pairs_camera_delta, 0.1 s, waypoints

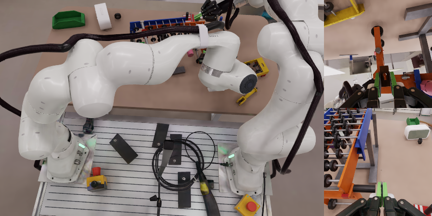R 168 -428 1130, -88 35 32, -21 -89 40, 0. L 197 -239 1034, -22 -49 84, -97 15 -16, 17. Camera 1010, 1 -40 -92

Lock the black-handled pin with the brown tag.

R: position x=+0 y=+0 z=+1 grip=-1 | L: position x=+3 y=-4 z=+3 rotation rx=+0.3 ry=-1.1 rz=+0.3 grip=-17
